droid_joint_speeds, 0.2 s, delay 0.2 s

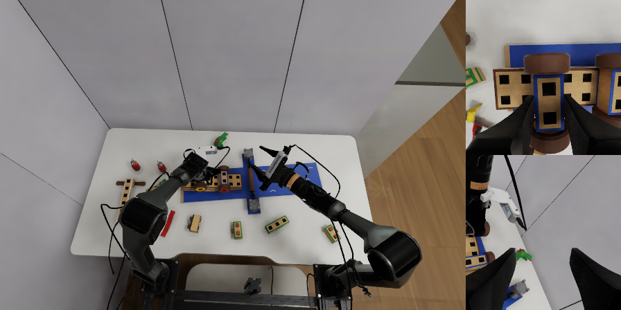R joints 32 84 -43 -29 -32 -19, 347 -32 298, 68 72 -16, 63 -45 63, 63. L joints -23 106 -67 13 48 -39, 355 185 116, 24 7 -97, 12 -99 -4, 32. Camera -82 42 1089, 48 1 -88, 2 -100 0

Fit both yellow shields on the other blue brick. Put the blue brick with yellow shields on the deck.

[-0.01, 0.00, 0.00, -0.01, 0.00, 0.03, 0.37, 0.00, 0.00, 0.00, -0.01, 0.00, 0.01, 0.83]
